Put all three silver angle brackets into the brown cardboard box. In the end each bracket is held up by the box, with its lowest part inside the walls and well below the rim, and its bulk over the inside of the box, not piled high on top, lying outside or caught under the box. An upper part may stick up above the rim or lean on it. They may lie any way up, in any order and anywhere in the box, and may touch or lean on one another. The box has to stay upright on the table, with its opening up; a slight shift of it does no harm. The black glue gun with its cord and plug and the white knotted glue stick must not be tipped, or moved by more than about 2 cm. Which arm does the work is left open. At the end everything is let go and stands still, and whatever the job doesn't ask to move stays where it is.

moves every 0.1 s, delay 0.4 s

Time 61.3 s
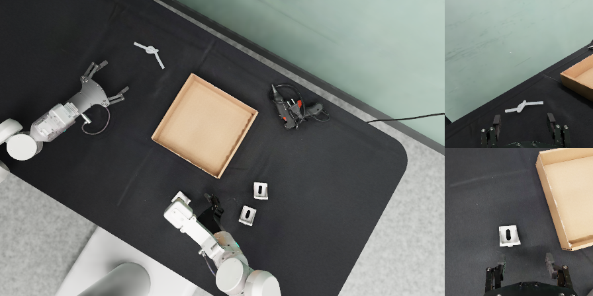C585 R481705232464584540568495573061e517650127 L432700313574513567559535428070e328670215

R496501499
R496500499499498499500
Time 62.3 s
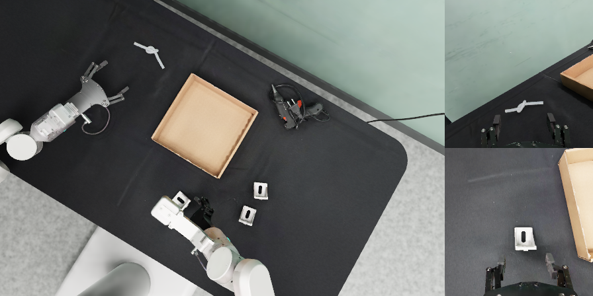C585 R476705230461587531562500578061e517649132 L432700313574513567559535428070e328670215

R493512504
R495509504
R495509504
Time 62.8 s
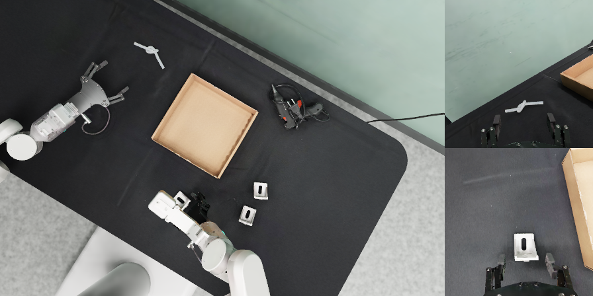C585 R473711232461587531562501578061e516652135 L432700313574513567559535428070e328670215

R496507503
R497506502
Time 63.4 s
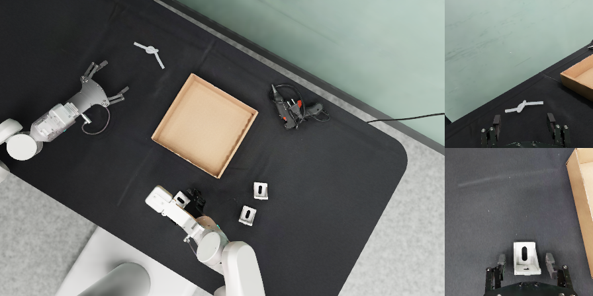C585 R471715234461587530562501578061e513655137 L432700313574513567559535428070e328670215

hold
hold
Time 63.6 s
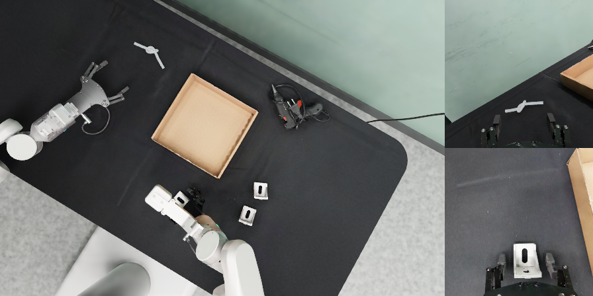C585 R470716235461587530562501578061e513655137 L432700313574513567559535428070e328670215

hold
R500500500500500500460
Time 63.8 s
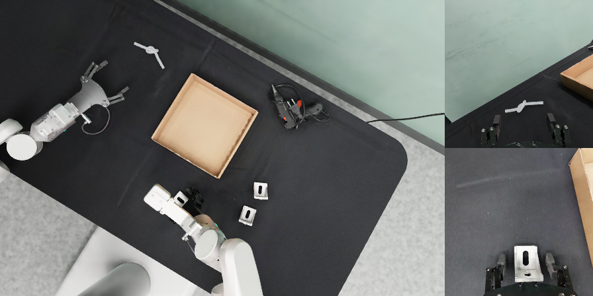C585 R470717235461587530562501578061e513655138 L432700313574513567559535428070e328670215

R500500500500500500460
R500500500500500500460
R500500500500500500466
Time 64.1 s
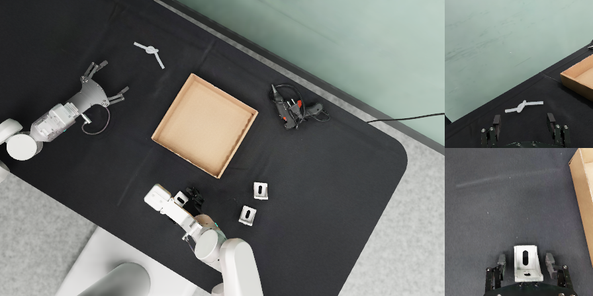C585 R470717235461587530562501578061e513655138 L432700313574513567559535428070e328670215

R500500500500500500466
R500500500500500500466
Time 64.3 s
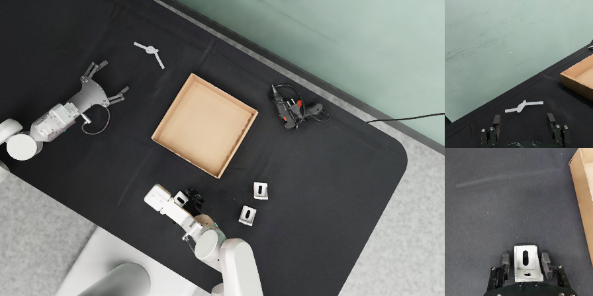C585 R470717235461587530562501578042e513655138 L432700313574513567559535428070e328670215

R500487500
R500475500
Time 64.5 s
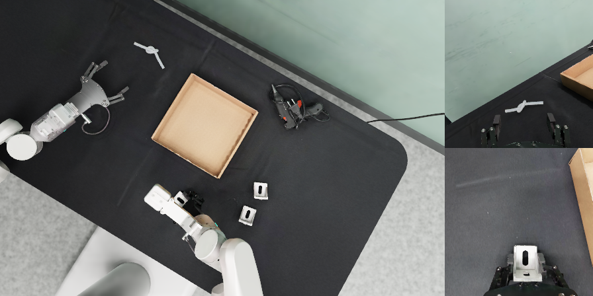C585 R470717235461587530562501578035e513655138 L432700313574513567559535428070e328670215

R500462502
R500458502
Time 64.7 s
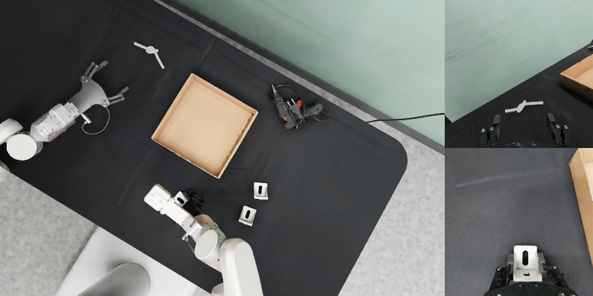C585 R470717235461587530562501578035e513655138 L432700313574513567559535428070e328670215

R500473503
R501489502
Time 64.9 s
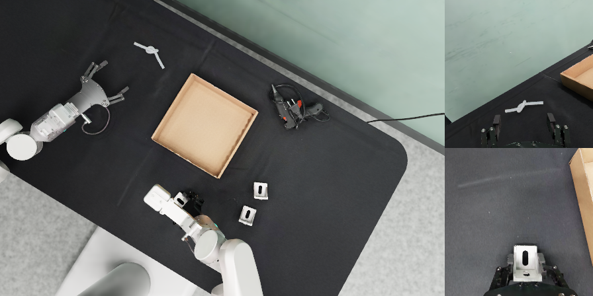C585 R470715234461587530562501578035e513654138 L432700313574513567559535428070e328670215

R500498500
hold
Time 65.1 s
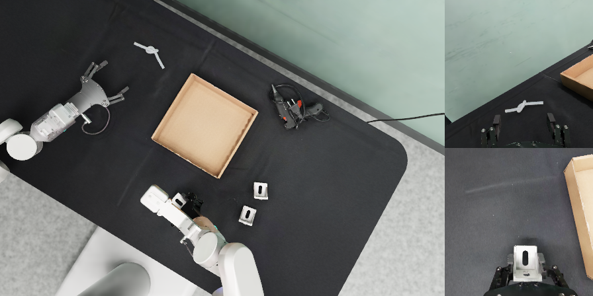C585 R469705234461587530563502578035e515652138 L432700313574513567559535428070e328670215

hold
hold
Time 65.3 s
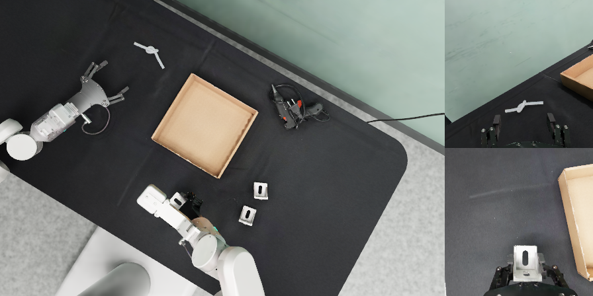C585 R470703235461587530562501578035e516651139 L432700313574513567559535428070e328670215

hold
R505496512500508500490
R510493525500516500490
R513493532501519500490
R512495532501520501490
R512497532500520501490
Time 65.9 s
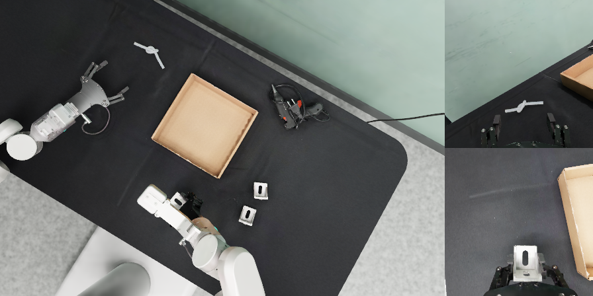C585 R471702236463587532566501575035e515651140 L432700313574513567559535428070e328670215

R512499532500519501490
R512499533500519500490
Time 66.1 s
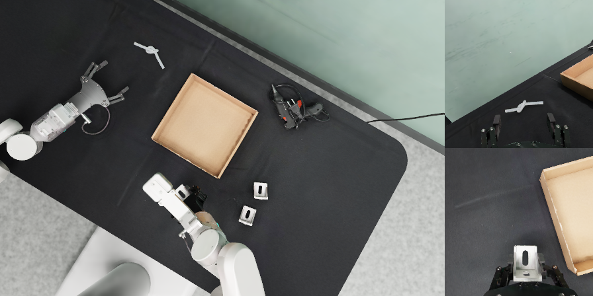C585 R473701241467587536573500568035e514653142 L432700313574513567559535428070e328670215

R513500532500520500490e514469524
R522500535499524498490e508472528
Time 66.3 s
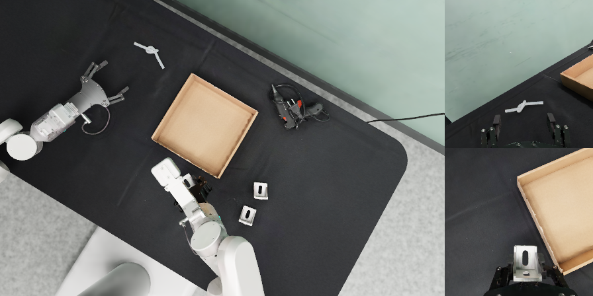C585 R476700248472587541583500556035e511655145 L432700313574513567559535428070e328670215

R527501539498527498490e495484531
R525501540498527498490e483496534
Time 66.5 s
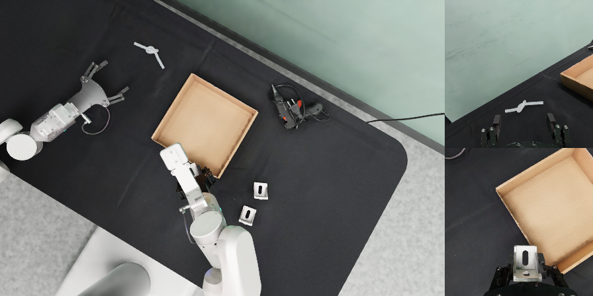C585 R477700254476586544589501546035e509656149 L432700313574513567559535428070e328670215

R520500539499525499490e475505534
R514500535500522500490
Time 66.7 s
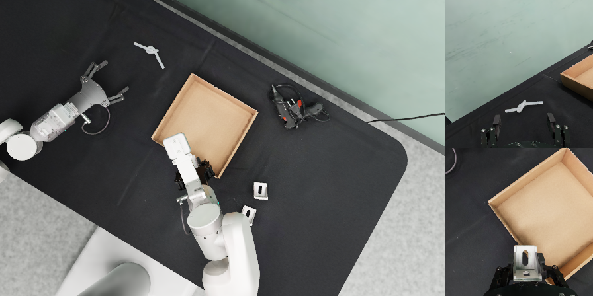C585 R478700259480586547593502536035e510653153 L432700313574513567559535428070e328670215

R512500533500520501490
R509507531500520502490e475495529
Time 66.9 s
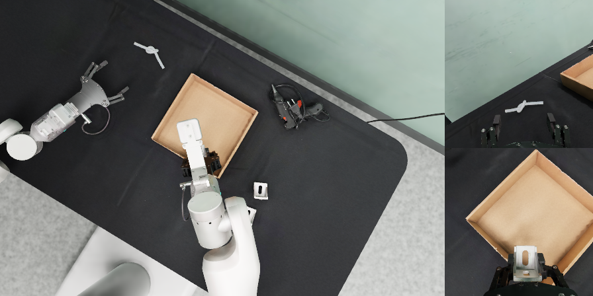C585 R484700267490587549598501519035e508651158 L432700313574513567559535428070e328670215

R510511530500520501490e479488529
R510518520499514499490
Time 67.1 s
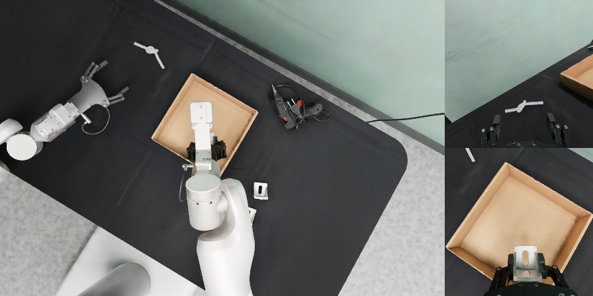C585 R488700274500587549600499502035e503652165 L432700313574513567559535428070e328670215

R505521512500508499490
R504521506500505499490
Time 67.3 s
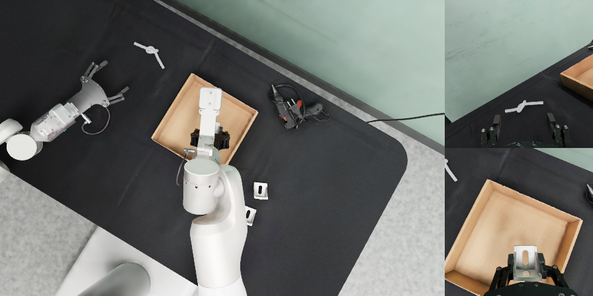C585 R490700281506587549599501487035e497652171 L432700313574513567559535428070e328670215

R502513503e499493505
R501511501e502493503
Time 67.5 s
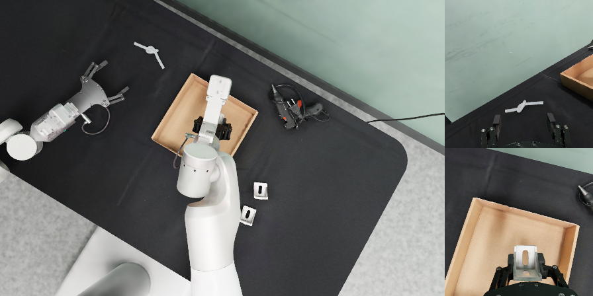C585 R493704288513587548596501472035e492650177 L432700313574513567559535428070e328670215

R504510500
R504511499
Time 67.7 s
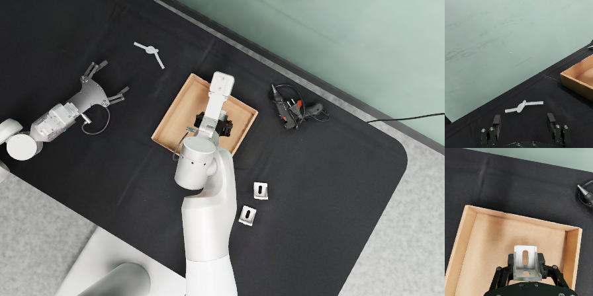C585 R493707289515587548595501469035e491650179 L432700313574513567559535428070e328670215

R502510499
R501509499
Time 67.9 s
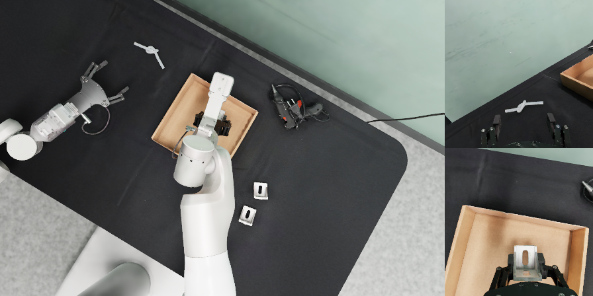C585 R493710289515587548595501468035e490649179 L432700313574513567559535428070e328670215

R500508499
R501508499
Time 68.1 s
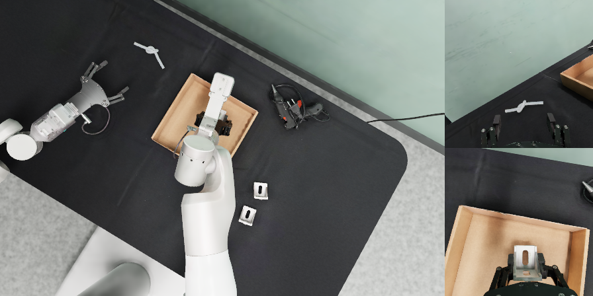C585 R494712289516587548595500468035e491648180 L432700313574513567559535428070e328670215

R500509499e501495502
R501507499e502494502
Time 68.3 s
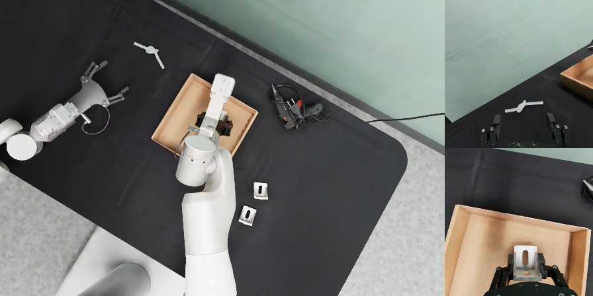C585 R494713289516587548595500468035e490649180 L432700313574513567559535428070e328670215

R504502500
R503500500
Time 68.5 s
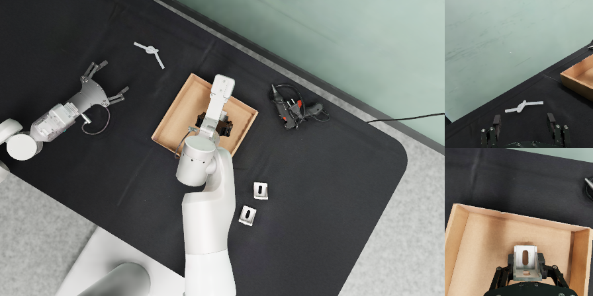C585 R494714289516587548595500468035e490649180 L432700313574513567559535428070e328670215

hold
hold
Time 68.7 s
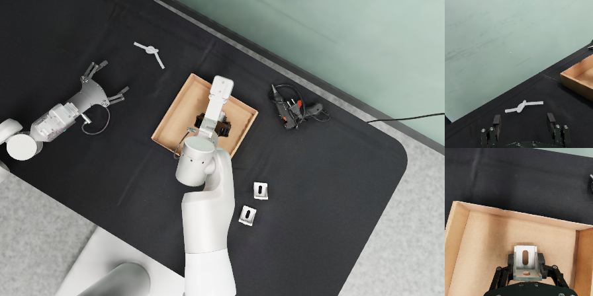C585 R493716289515587548595501468035e490648180 L432700313574513567559535428070e328670215

hold
R501500500500501500525
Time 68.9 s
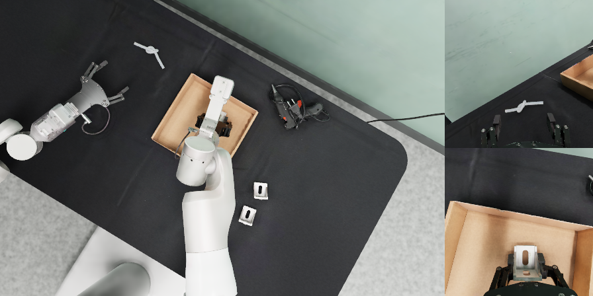C585 R493716289516587547595500468035e491648180 L432700313574513567559535428070e328670215

R501501500500501500525
R500500500500500500522
R500499499499500500506
R499489496
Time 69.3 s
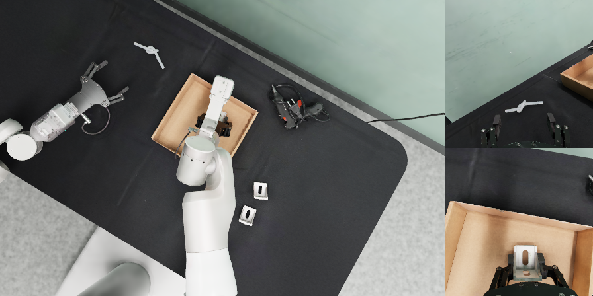C585 R494716289516587547595500468036e491648180 L432700313574513567559535428070e328670215

R498480493
R498473490
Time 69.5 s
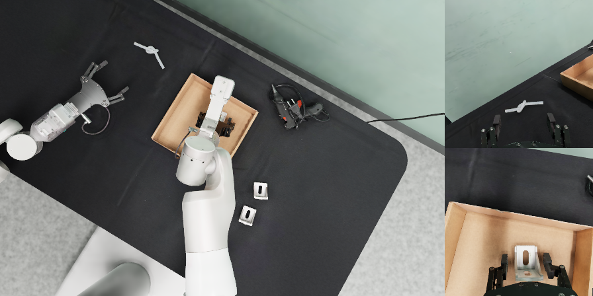C585 R494716289516587547595500468056e491648180 L432700313574513567559535428070e328670215

R498473486501499501500
R502475480501497501500e525498480
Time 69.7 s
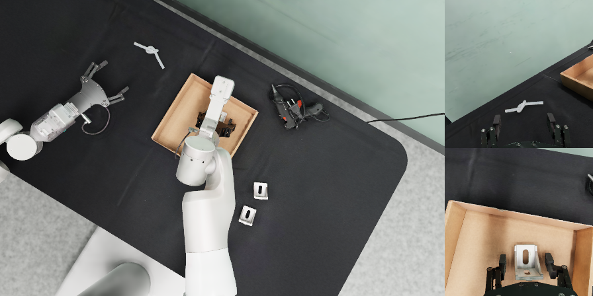C585 R494716289516587546595500468059e491648180 L432700313574513567559535428070e328670215

R507479474500496500500e529496475
R517487470500496498500
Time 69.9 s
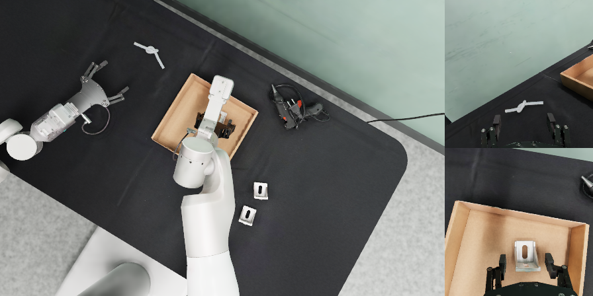C585 R493709286516587546595499467059e494648178 L432700313574513567559535428070e328670215

R518495469501495499500
R520503467500496500500
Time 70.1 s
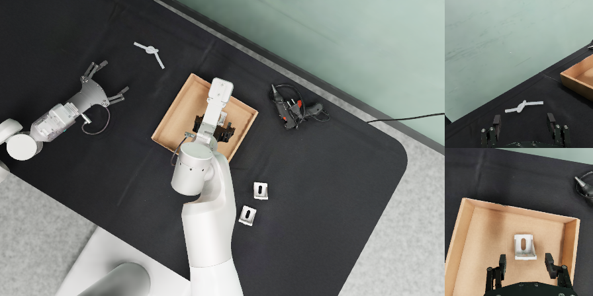C585 R492705284515587547595501469059e496648175 L432700313574513567559535428070e328670215

R520504467500496500500
R520504468500496500500e525487467
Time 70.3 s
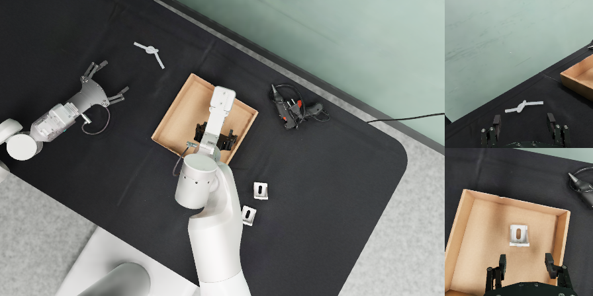C585 R494701278514587547596500471059e502648170 L432700313574513567559535428070e328670215

R521504467499496500500e525483467
R523503467499496499500
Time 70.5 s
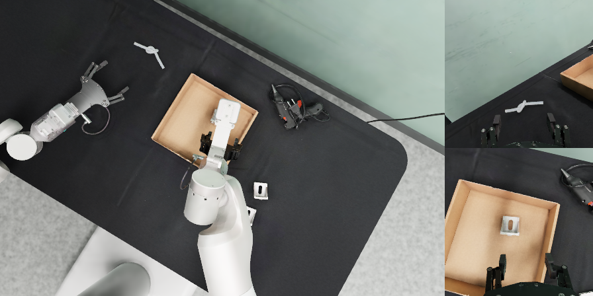C585 R498701272512587548597500475059e507648164 L432700313574513567559535428070e328670215

R522503468500496499500
R520505467500496499500
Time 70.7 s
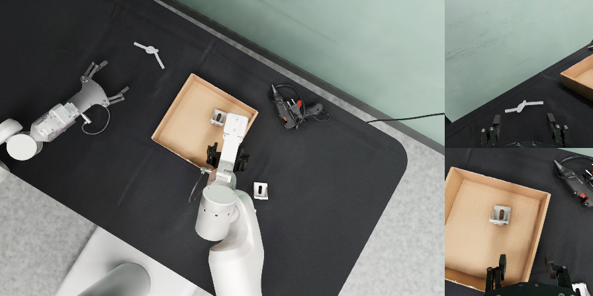C585 R502702264509587549598502479059e513646155 L432700313574513567559535428070e328670215

R519505467499496499500
R512504480e509486481
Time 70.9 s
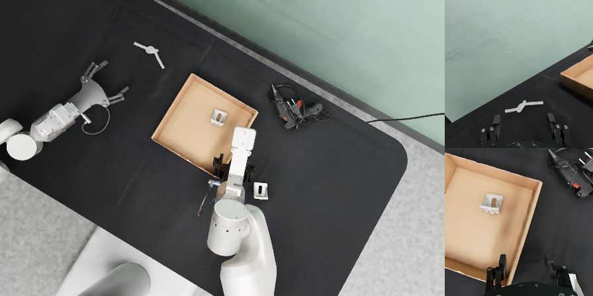C585 R505702260508587549598501481059e516644150 L432700313574513567559535428070e328670215

R511503483499498500500e508485484
R510501482500497500500
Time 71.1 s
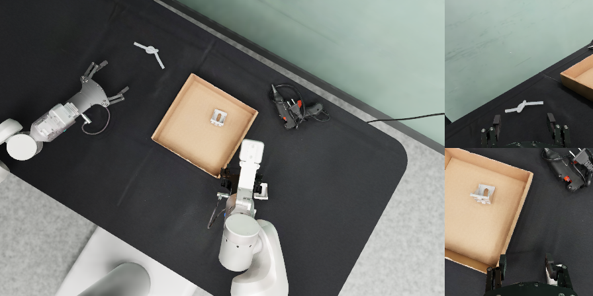C585 R509703253507587549599501484059e519642144 L432700313574513567559535428070e328670215

R515501481
R509502487500499500500
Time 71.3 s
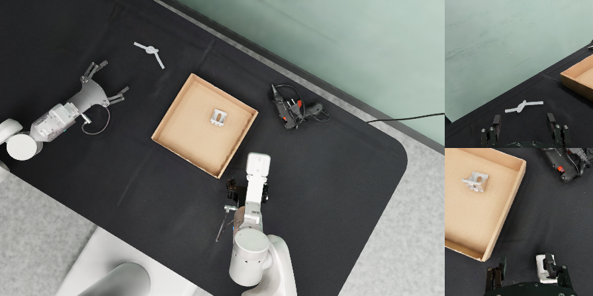C585 R513704247506587549599500486059e522639137 L432700313574513567559535428070e328670215

R506503489500498500500
R505502490
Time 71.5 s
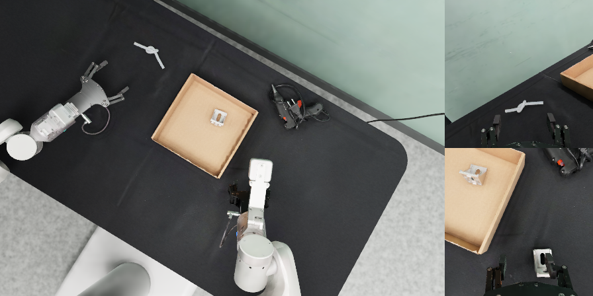C585 R515704244505587549599501489059e523637134 L432700313574513567559535428070e328670215

R505502491
R504502492499499500500e503491495
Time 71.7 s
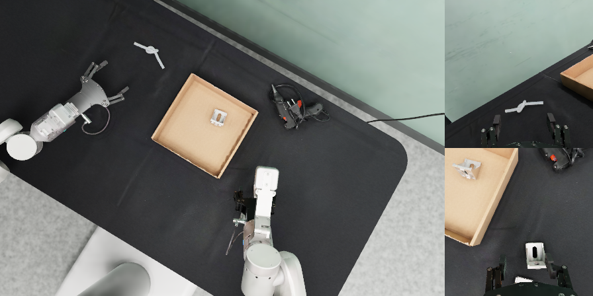C585 R516704241505587549599501489059e524636132 L432700313574513567559535428070e328670215

R504502492e503491495
R504500496
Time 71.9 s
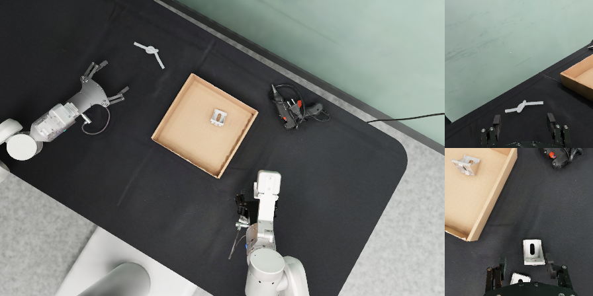C585 R517704240504587550600501491059e524635130 L432700313574513567559535428070e328670215

R503499496500499499500
R503500495
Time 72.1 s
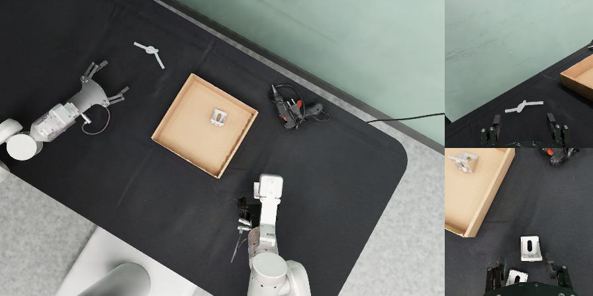C585 R518705238504587549600501491059e525634128 L432700313574513567559535428070e328670215

R504500496
R502500498
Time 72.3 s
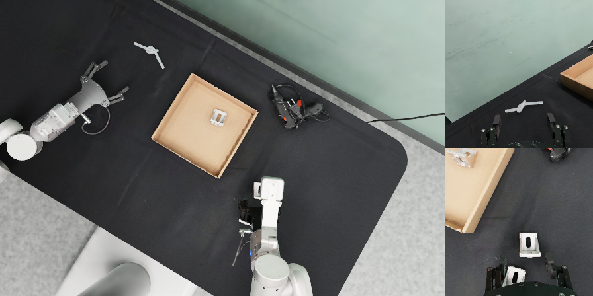C585 R519705237503587549600501492059e525632127 L432700313574513567559535428070e328670215

hold
hold
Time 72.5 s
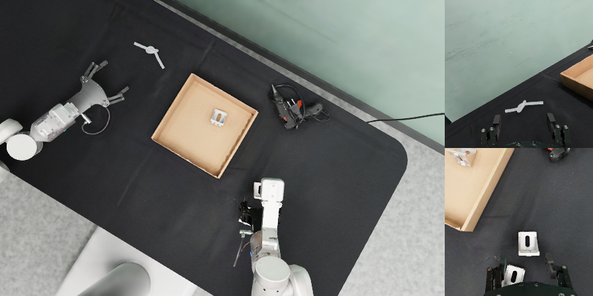C585 R519705236503587549600500492059e525632127 L432700313574513567559535428070e328670215

hold
R502510506501501500500
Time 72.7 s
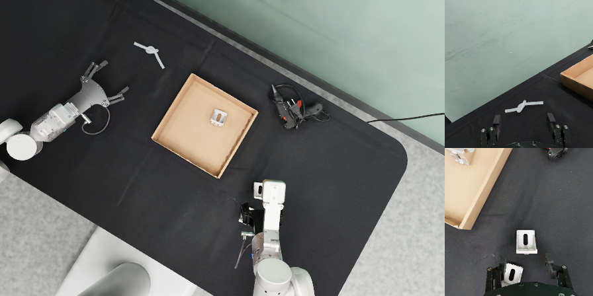C585 R520705235503587549600500492059e525632126 L432700313574513567559535428070e328670215

R503518510
R501521508500502500500
R501513505
R500511504
